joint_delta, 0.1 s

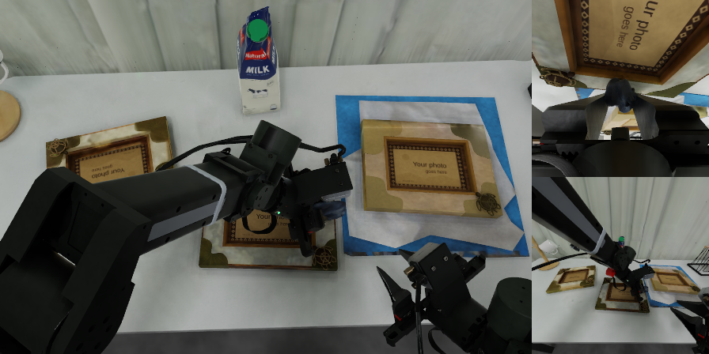R joints -2 112 12 66 -34 -21, 313 -175 89, 70 53 -47, -61 80 -1, 42. L joints -30 141 90 -12 26 42, 413 -78 39, 11 -62 -78, 98 21 -3, 27. Camera 152 -5 702, 44 3 -90, 3 -100 -2

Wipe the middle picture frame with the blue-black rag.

R500500500500500500501 L472453388561479470473
